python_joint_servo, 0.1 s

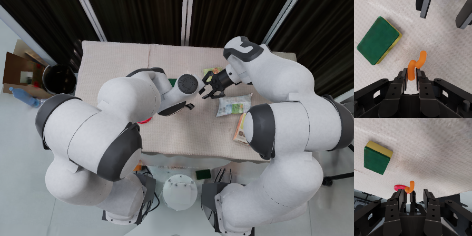R joints 15 18 -10 -126 53 113 -24, 461 -62 128, -28 68 -68, -82 -54 -20, 36. L joints -16 6 -11 -148 30 162 -57, 423 32 95, 21 4 -98, -65 -74 -17, 14. Camera 26 28 1081, 30 2 -95, 9 -100 1
right.servo_j([0.259, 0.322, -0.175, -2.199, 0.921, 1.973, -0.424])
right.gripper.move(0.036)
left.servo_j([-0.271, 0.113, -0.192, -2.587, 0.521, 2.823, -0.997])
left.gripper.move(0.014)

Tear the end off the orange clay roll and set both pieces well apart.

right.servo_j([0.264, 0.325, -0.156, -2.240, 0.986, 2.024, -0.440])
left.servo_j([-0.269, 0.112, -0.193, -2.587, 0.519, 2.823, -0.995])
left.gripper.move(0.000)
